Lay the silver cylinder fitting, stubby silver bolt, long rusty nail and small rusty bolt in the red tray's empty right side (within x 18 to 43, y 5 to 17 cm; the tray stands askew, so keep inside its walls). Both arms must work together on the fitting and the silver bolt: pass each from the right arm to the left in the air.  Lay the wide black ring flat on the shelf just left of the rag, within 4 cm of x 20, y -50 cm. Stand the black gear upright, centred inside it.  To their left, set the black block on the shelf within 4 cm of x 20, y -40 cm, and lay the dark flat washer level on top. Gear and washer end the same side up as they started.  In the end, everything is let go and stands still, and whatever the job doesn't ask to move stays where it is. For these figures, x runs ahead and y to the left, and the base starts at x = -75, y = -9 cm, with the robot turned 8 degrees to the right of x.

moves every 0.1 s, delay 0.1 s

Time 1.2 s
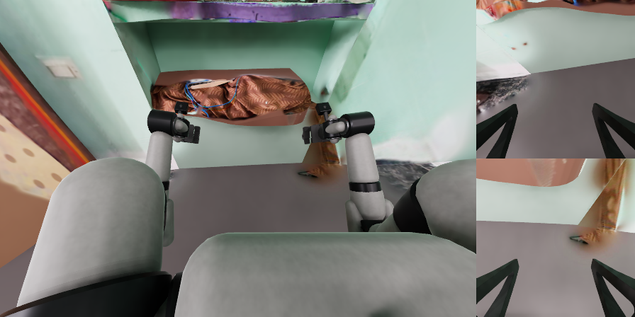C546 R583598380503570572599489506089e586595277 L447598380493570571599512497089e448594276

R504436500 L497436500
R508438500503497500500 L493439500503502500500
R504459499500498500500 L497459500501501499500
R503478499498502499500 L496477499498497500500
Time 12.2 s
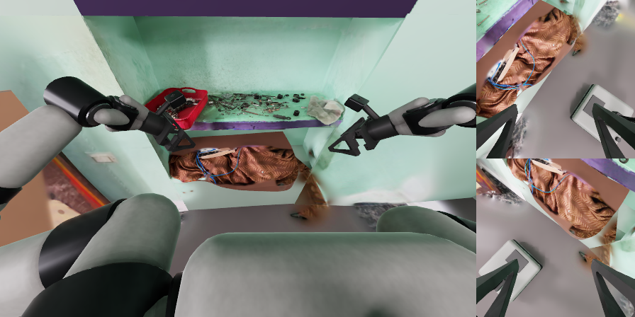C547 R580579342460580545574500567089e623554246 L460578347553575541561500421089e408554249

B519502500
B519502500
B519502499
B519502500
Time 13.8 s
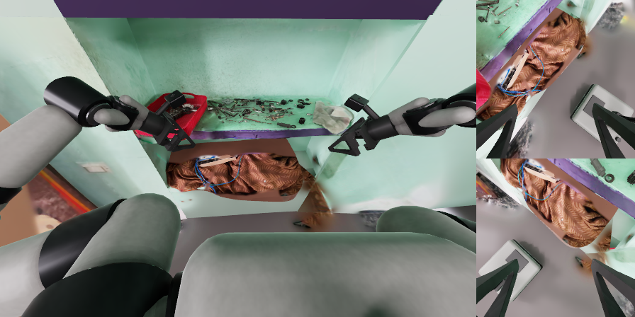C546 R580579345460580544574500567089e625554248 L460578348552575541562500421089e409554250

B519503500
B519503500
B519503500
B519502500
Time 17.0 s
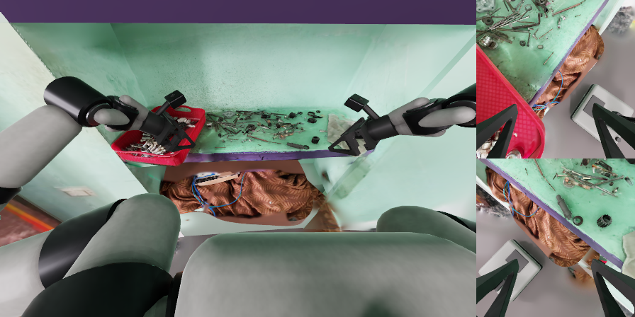C547 R580578344460580544574500567089e624554248 L460578348552575541562500421089e408554250

B519503500
B519502500
B519502500
B519502500
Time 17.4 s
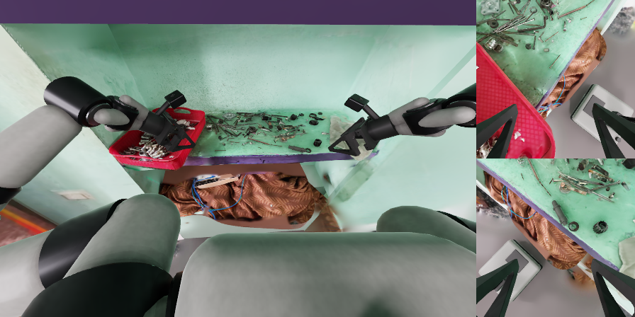C546 R580577344460580545574500567089e624552248 L460577349553575541561500421089e409553251

B519502500
B519502500
B519502500
B519502500
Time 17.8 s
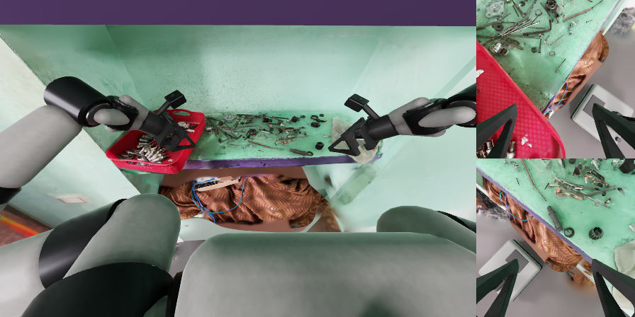C547 R579581344459580544574500568089e624556248 L459580347552575541562500422089e409556248

B519503500
B519503500
B519503500
B519502500
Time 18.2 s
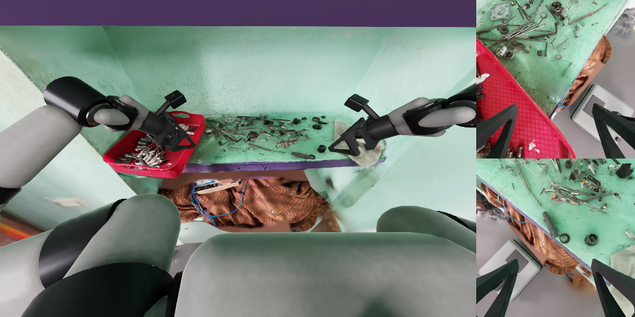C546 R579579343460580545574500567089e623554247 L459579348553575541561500421089e408555250

B520502500
B519502500
B520502500
B519502500
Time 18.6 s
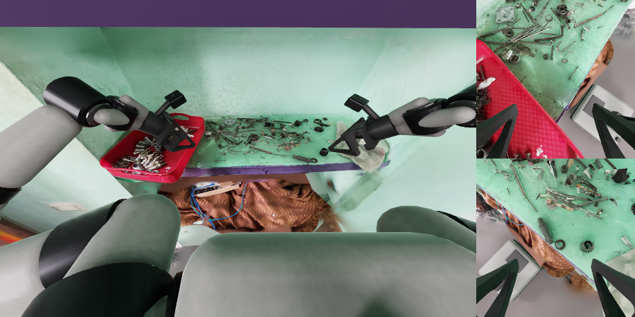C546 R580579348460580545574500567089e624554252 L460578352553575541561500421089e409554255

B519502500
B519502500
B519503500
B519503500
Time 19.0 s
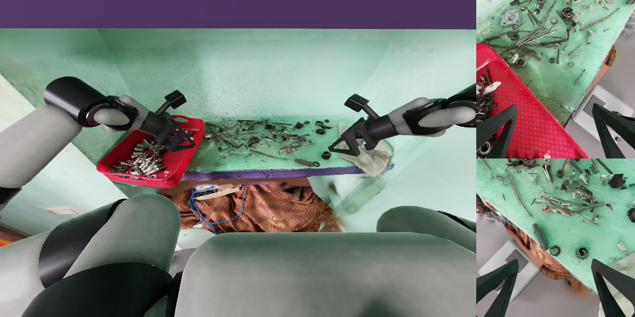C546 R579576349460580545575500567089e623551252 L459576354553575540561500421089e407552256

B519503500
B519502500
B519502500
B519502500
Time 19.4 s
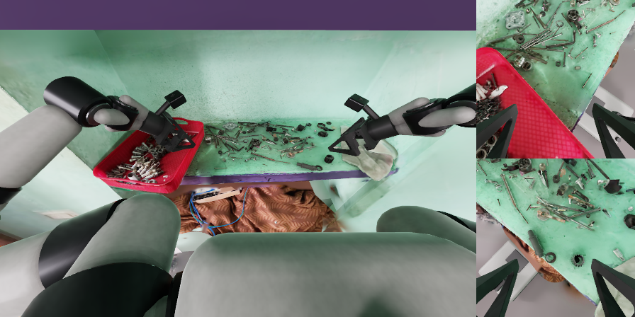C546 R580579343460580544574500567089e624554246 L460578346552575541562500421089e409554248

B519502500
B514502500
B509502500
B505501500
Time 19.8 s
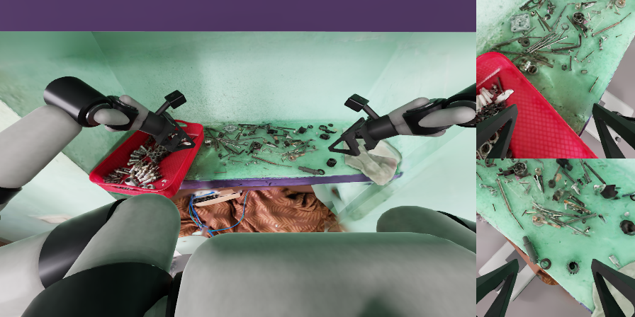C547 R579579335460580545575500566089e622554238 L459579341553575540560500420089e406555244

hold
hold
hold
hold
R494509497497495497485
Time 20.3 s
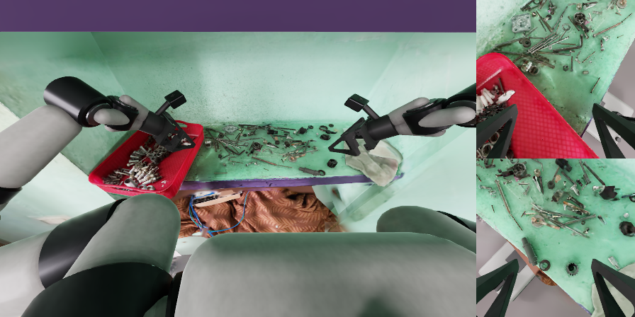C547 R579579335460580545575500566089e622554238 L459579341553575540560500420089e406555244

R488519495495490493485
R485525493494488491477
R483528491493487491486
R484527492493487491478
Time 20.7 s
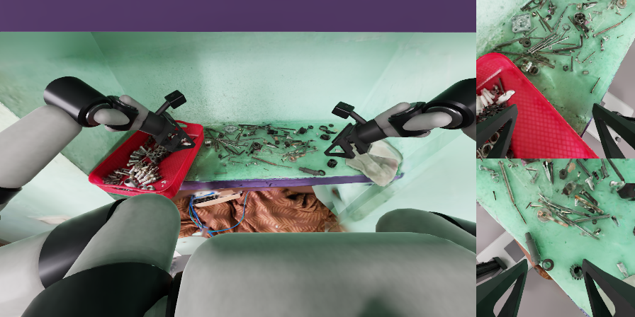C547 R575585334463586536567498575062e622549241 L459579341553575540560500420089e406555244

R486523493493488491486
R490515494495492494492
R491512495496493495493
R491512496496493495493
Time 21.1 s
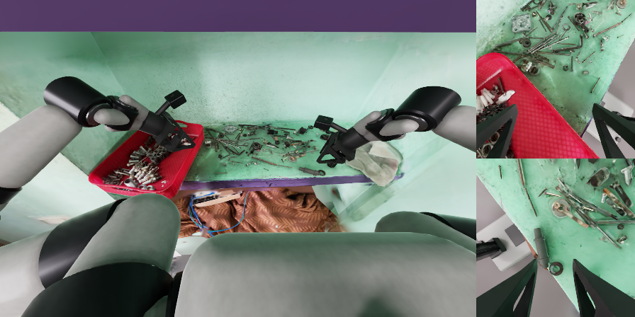C547 R570593331467591524556498583042e622542246 L459579341553575540560500420089e406555244

R492512495496492495500e496492511
R495508497498495496500e496498507
R496509497497496497500
R495509496496496497500
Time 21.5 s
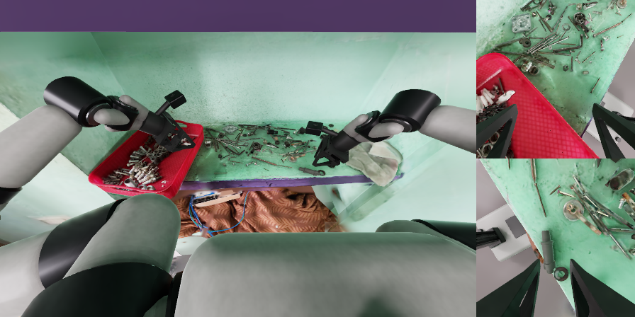C547 R566597330471594517548498588036e621539250 L459579341553575540560500420089e406555244

R495504498498495497500
R495504498498495497500
R495504498498495496500
R496503498498496497500
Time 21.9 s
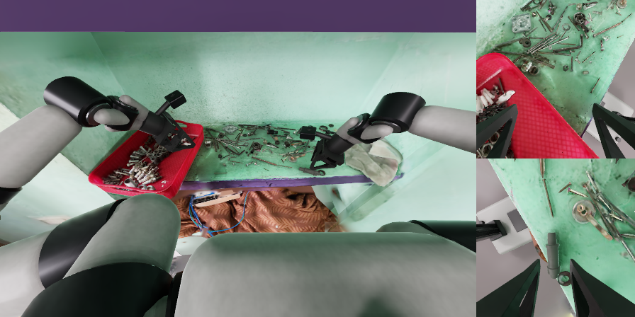C547 R564599329474596513542499591036e620536253 L459579341553575540560500420089e406555244

R498501499
hold
hold
hold
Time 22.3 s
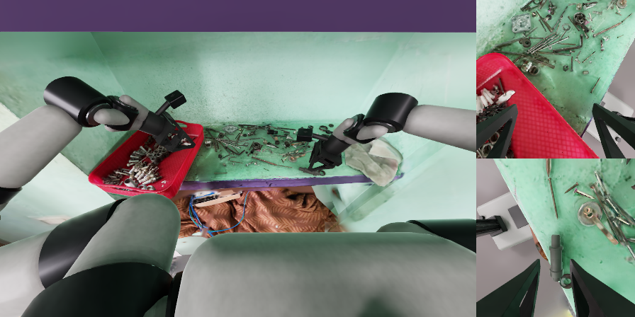C547 R564600328476596510540500592036e619535255 L459579341553575540560500420089e406555244

R501505500500501500500
R503510500500502500500
R503512499
R502511499
R501508500
R501508501
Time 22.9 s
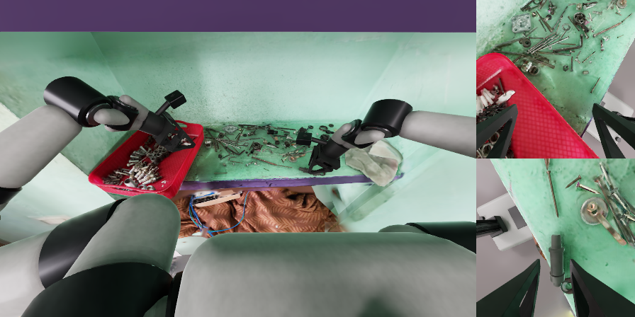C547 R564604328475596510541501591036e619536255 L459579341553575540560500420089e406555244

R500508501
R501507501
R501506500
R501504500500501500474
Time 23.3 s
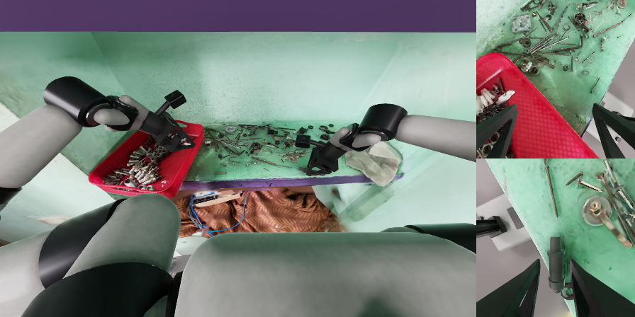C547 R564606328475596510541501591036e619537255 L459579341553575540560500420089e406555244

R501502501500501500474
R500500500500501500486
R501500500500501499491
R500500500500500500491
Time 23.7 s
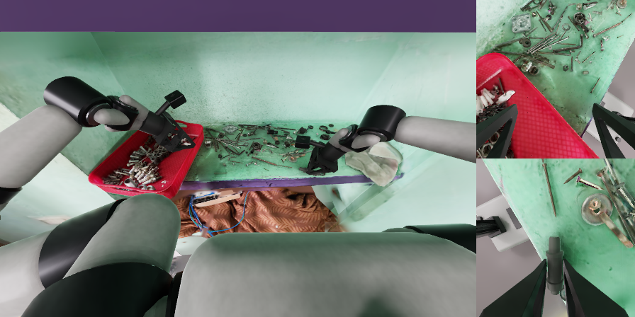C547 R564607328476596511542500591020e619537256 L459579341553575540560500420089e406555244

R500501500500500500491
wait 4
R500485499 L508499500505503500500
R501470499 L515500500510506500500
R500466501 L516501499510506500500
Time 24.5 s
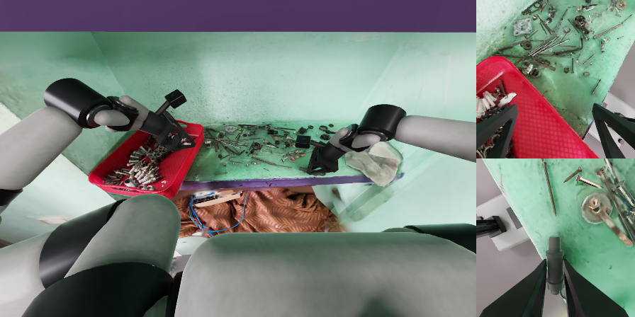C547 R565606328476597510542501591020e619537255 L461578342554573542558503419089e406556243

R486473507503503507490 L517502499511507499500
R472484506503506514490 L520500501515508500500
R468489508504507517490 L523502499516509500500e502507485
R467490508503507518490 L524502498516509499500e500497486
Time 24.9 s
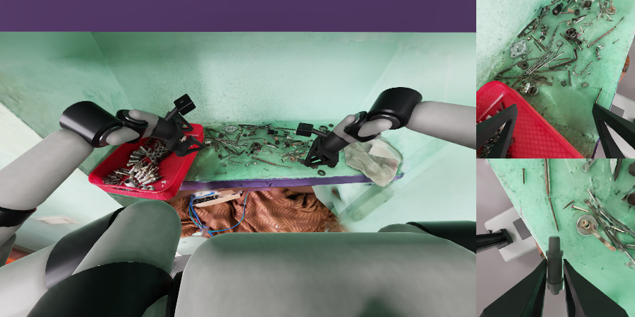C547 R558597329465592514547504588020e619535255 L468579342560564549549519415089e408561239

R467489508503507518490 L524504497515509500500
R467489509503507517490 L524507496513510500500
R467489508503507517490 L523505498514510500500
R468488508504507517490 L524503498515510500500
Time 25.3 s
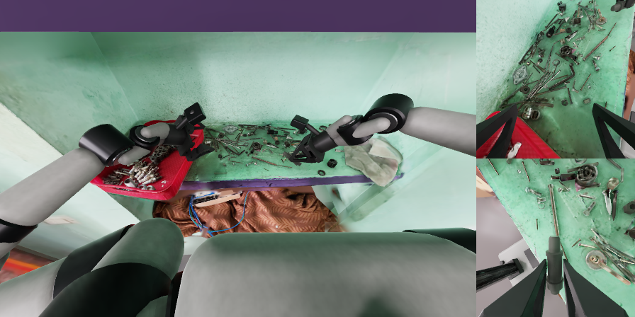C547 R544594333445580523554513583020e619538255 L477579342567551553538538416089e407561235

R467488508504507517490e500496504 L525506497514510500500
R467488507503506517490e499493507 L525505497514510500500
R466487506503506517490 L525503498515510500500
R466485508505506517490 L524503498515510500500
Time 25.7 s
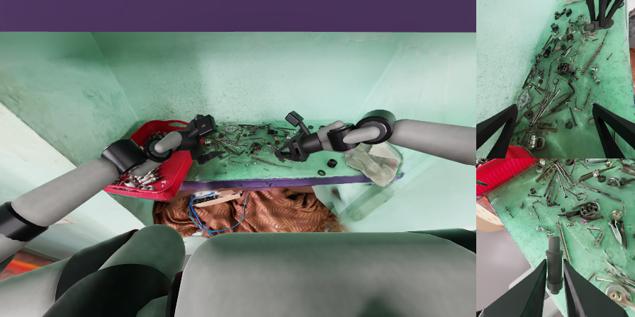C547 R532590337430563533559524578020e618538257 L488579341575539553526556421089e407558238

R467490505503506517490 L523504499515509500500
R466491504502506517490e493492517 L523504499515509500500
R468490505503506516490e492488519 L522504499513509501500
R473491504503504512490 L518504499510508501500
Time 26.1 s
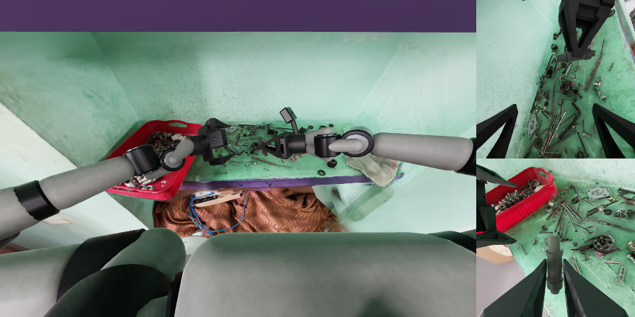C547 R519586340421543544559534573020e617539262 L497580340583526550517572433089e406550247

R478490503503503510490 L515504499508506501500
R487495501501502506490 L509504498505504500500
R490495501500501505490e494489511 L504501499e502489510
R489492503502502506490e493486513 Le501490505
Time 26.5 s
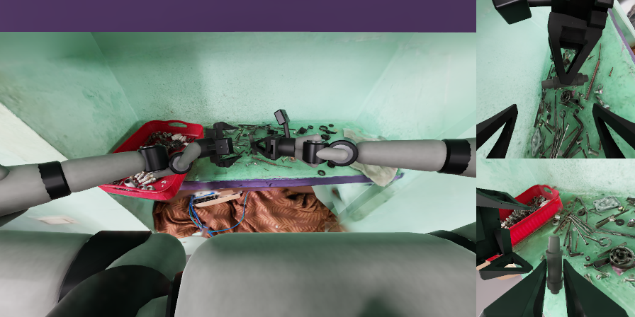C547 R512585341419532549558540571020e614538267 L502581339586522546513578439089e407543256

R488491502502501505490
R488493499501500505490 L501496500
R491494501501501504490
R491494501501501504490e493493509
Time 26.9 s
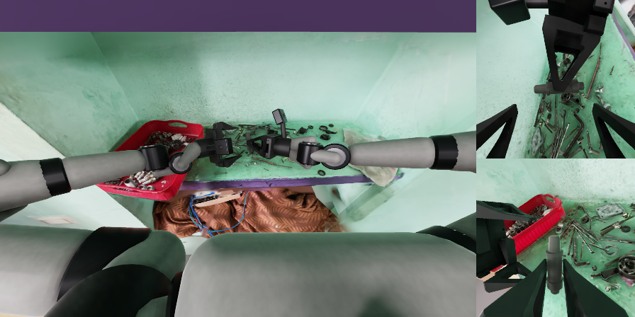C547 R509584342418526551557543570020e612535271 L502581340586522546513579440089e408542257

R492493502502502504490e493491510
R493493502502501503490
R494496499
R498496500
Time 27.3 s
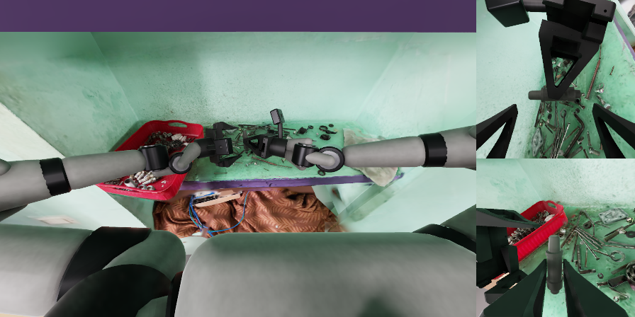C547 R506583343418522553557544569020e610534274 L502581340586522546513579440089e408541257

R499496500
R499495500
R500495500
R500496501
R500496501
R499497500
R500497500
R500498500
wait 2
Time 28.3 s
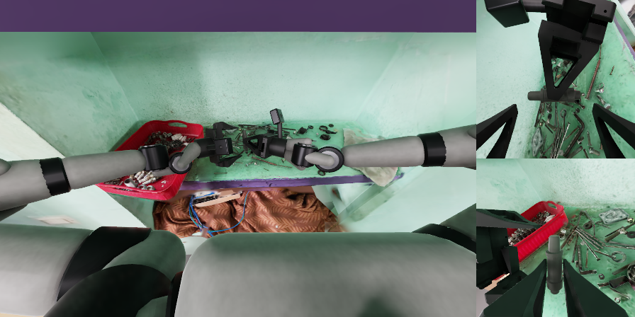C547 R506582343418521553557545569020e610534274 L502581340586522546513579440089e408541258

hold
L505501503
L509502506
L510501507
L508501506
L507501505
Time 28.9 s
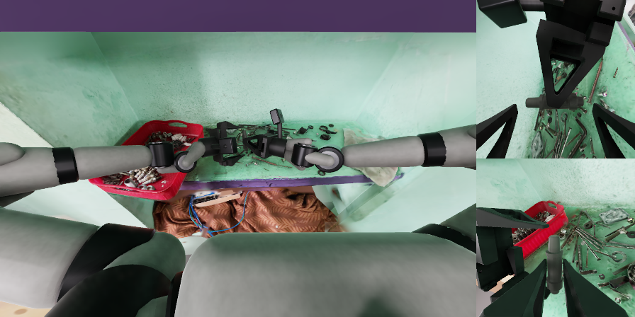C547 R506582343418521553557545569020e610534274 L505582342586522546512579440089e410538263

L505500503
L505500503
L505500504
L506500505
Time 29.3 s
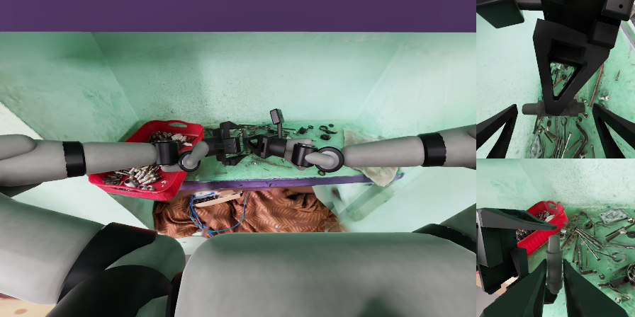C547 R506582343418521553557545569020e610534274 L507582342586522546512579440089e412536266

L504500504
L501499502500499500472
L499499502500499500472
L500498501500499500484
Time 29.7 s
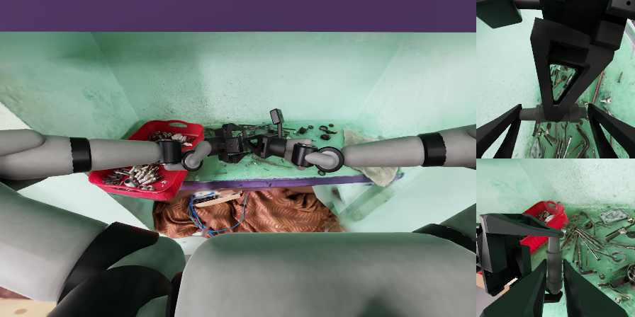C547 R506582343418521553557545569020e610534274 L509583343586522546512579440074e413535268

L500499501500499500492
L500499502500499500492
L499499502500499500492
hold
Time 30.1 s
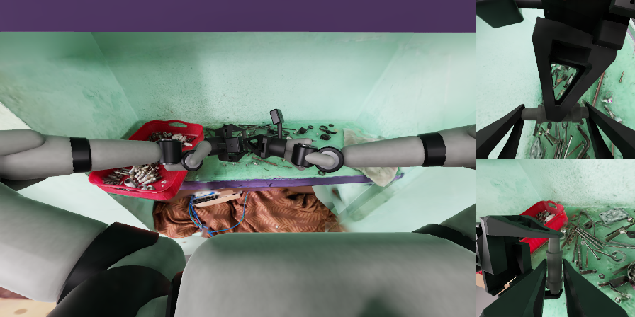C547 R506582343418522553557545569020e610534274 L509583343586522546512579440070e413535268

hold
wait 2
R500499500500500500514
R500499500500500500514
R500499500500500500512
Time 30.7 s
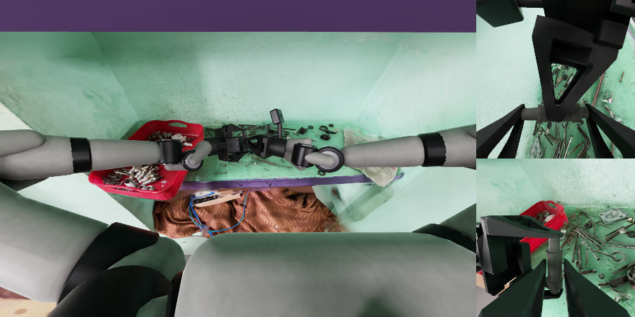C547 R506582343418522553557545569026e610534274 L508583344586522547512579440070e413535268

L501498499
L501498499
L501498499
hold
R514498496500499498500
R528497491500497496500
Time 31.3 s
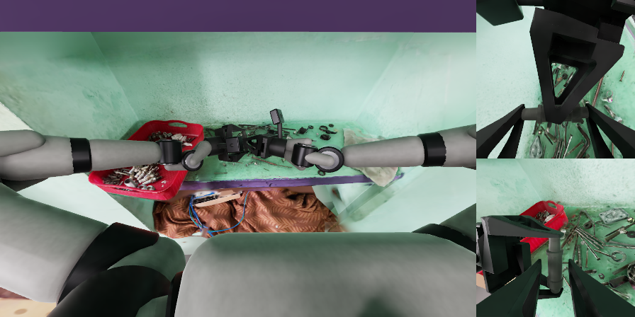C547 R506582343418522553557544569033e610534273 L508583344586522547513579440070e413536268

R536496491499497495500
R535496499499496492500 L486497494498500502490
R533499505500494489500 L472496489496500504490
R530500509500495489500 L470495488496500504490
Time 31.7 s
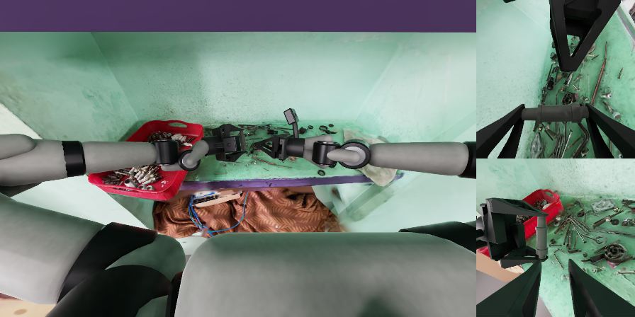C547 R519583339418531547556540572033e617535261 L505583343585524546511578438070e411538263

R532502510500495489500 L474495494494499506490
R534504507499493487500 L476498496491499509490
R530503508499495489500 L481498498493499507490
R529501508499495489500 L481499498493498507490
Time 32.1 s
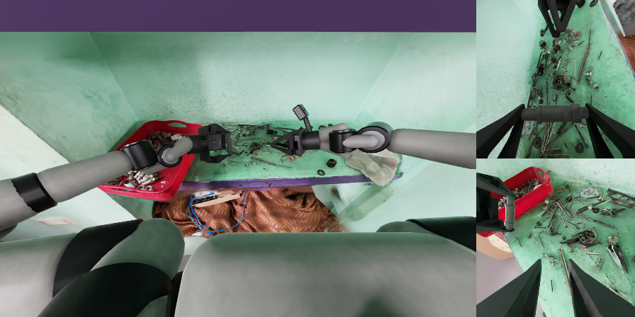C547 R531585342420545540556532576033e620535257 L494583340581537544505572431070e406549247

R533505506498494487500 L479502496490499510490
R531505508499496489500 L483501496491500507490
R530504507499495489500 L482503497491499507490
R534507506498493487500 L478505496490499510490
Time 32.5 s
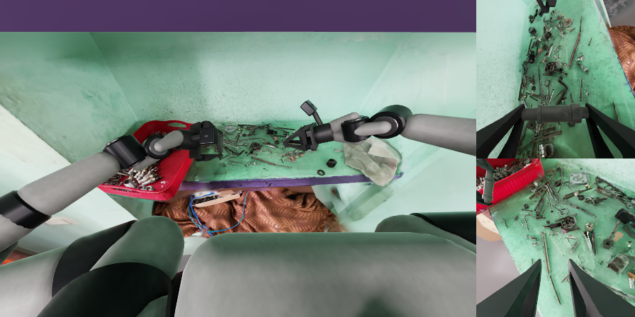C547 R543586345426558533554524580033e620533256 L486584339576551540498564423070e406557240

R531505507498495489500 L481503497491499508490
R530504507498495489500 L480504498490499508490e500495498
R533507505497493487500 L478504497489499509490
R531506506498495488500 L480504497491499508490
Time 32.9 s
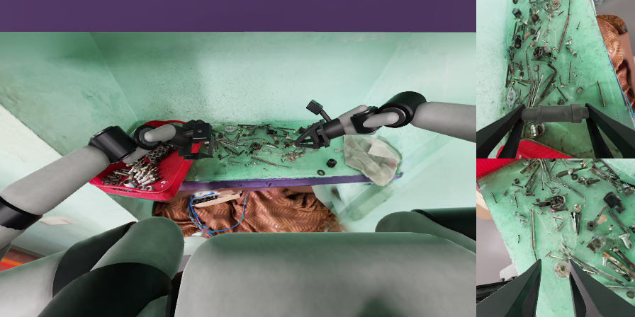C547 R555589347433570525550518585033e619530257 L478585338568565535492554416070e406558239

R530505506499495488500 L481505495490499508490
R533507505498494486500 L478504496489499510490
R532506506498496488500 L480503498491499509490
R530504506498495488500 L481501498492500509490
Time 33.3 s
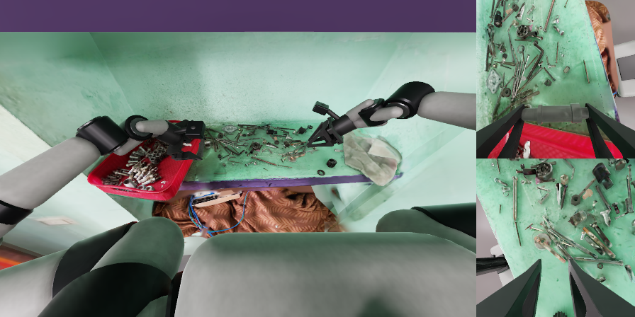C547 R568591349444581519546511588033e618527259 L470587337559576527488540409070e406556239

R534506506497493487500 L477503497490500511490
R531505507498495489500 L479502499491499509490
R529504506499494488496 L480501498491499509490
R532506506498493486500 L477502496490499511490
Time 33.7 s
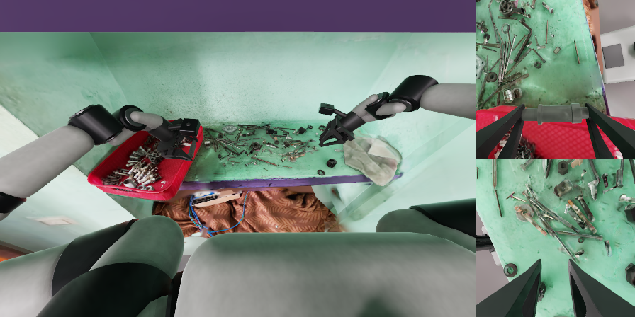C547 R580594352457589513540506592032e616523262 L462588336549585517485528405070e406553242

R530505506498495488500 L479501498492499510490
R530504506498495489500e495496508 L480500498491500509490
R534507505497493487500 L477502497489500510490
R531508505498495489500 L479502498491499509490
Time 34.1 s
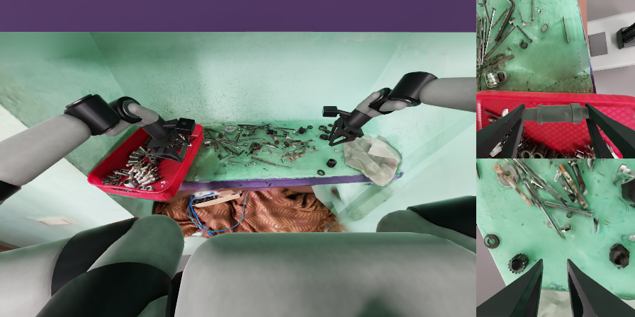C547 R592595354472596508532502595029e614520265 L454589335538592507484514402070e406549245

R528510504498495489500 L484511496491499508490
R531514503497494488500 L484518496491499507490
R532514503497495488500 L484519496492499507490
R517509501498497493500 L491520496494500504490
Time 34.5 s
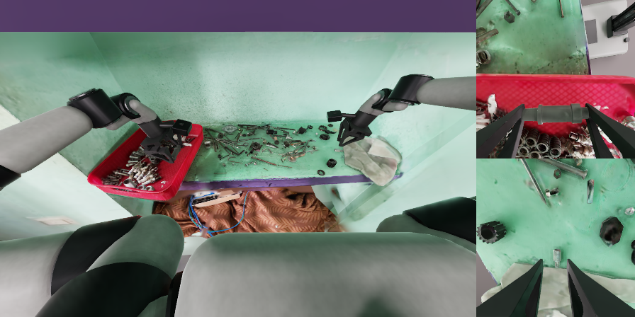C547 R604599357487599505524499597029e612520268 L447592335528596500485504401070e406545248

R505504499498499498500 L497521496496500502490
R501501499 L498520498
R502501499 L499516499
L499513498
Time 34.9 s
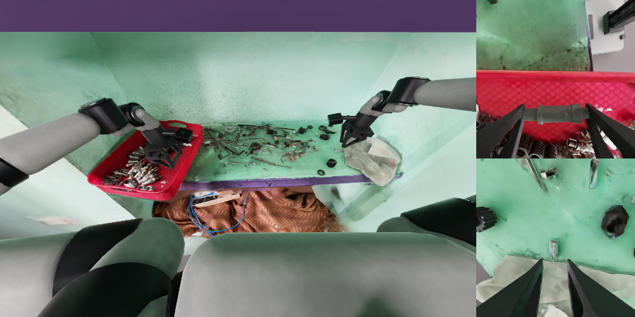C547 R607600357491599503523499597029e611520270 L446599334525597496485500401070e406545249

L498508499
L499508499
L499508499
L499510498
